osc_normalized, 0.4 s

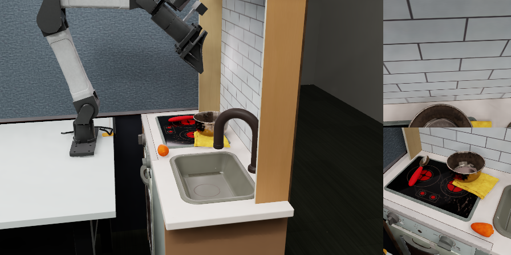R 343 -3 219, 74 -1 -67, -1 -100 1, 74. Camera 162 -1214 496, 12 93 -36, 99 -13 0

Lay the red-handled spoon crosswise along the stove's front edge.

[-0.184, 0.410, -0.302, 0.024, 0.171, 0.202, -0.99]
